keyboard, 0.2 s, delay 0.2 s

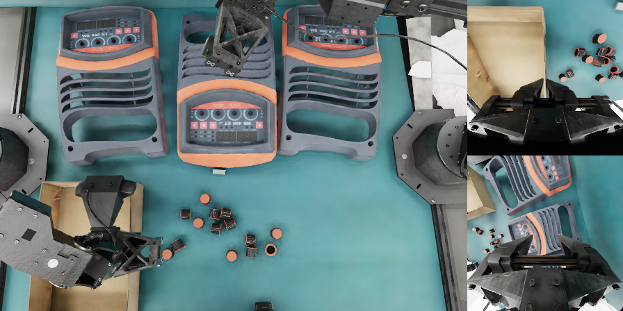R -11 463 284, -35 93 12, 31 -1 95, 63. L -181 616 -52, 5 100 0, 100 -5 2, 2. Camera 675, 1 98 20, 100 -1 0

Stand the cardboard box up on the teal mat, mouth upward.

L> f1 x2
